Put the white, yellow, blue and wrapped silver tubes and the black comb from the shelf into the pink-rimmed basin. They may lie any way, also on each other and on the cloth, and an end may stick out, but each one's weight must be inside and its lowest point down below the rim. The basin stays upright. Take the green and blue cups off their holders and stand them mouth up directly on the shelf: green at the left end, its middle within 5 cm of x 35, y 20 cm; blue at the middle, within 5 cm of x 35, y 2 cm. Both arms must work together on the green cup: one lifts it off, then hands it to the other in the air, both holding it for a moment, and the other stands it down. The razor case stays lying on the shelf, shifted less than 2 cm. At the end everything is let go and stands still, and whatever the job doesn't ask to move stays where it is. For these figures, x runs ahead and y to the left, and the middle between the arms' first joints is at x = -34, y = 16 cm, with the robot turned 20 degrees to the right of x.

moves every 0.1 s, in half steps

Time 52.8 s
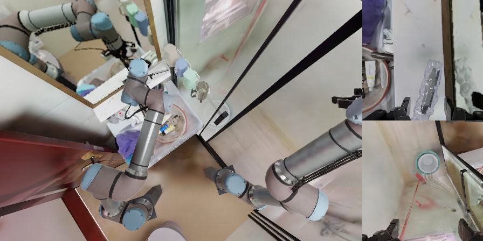C578 R647658308484589544405499468087 L445749362482596523447471580054

L493540508
L494526504
L497516503500502500460
L497508501500502500460
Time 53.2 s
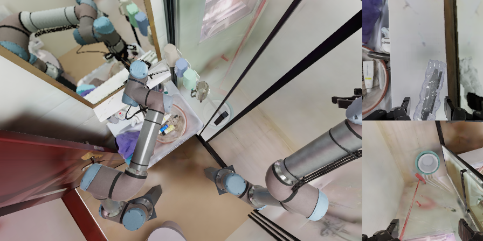C578 R647658308484589544405499468087 L444753362482596523448471580054

L500504500500502500460
hold
L500502500500500500460
L501498498500500500468
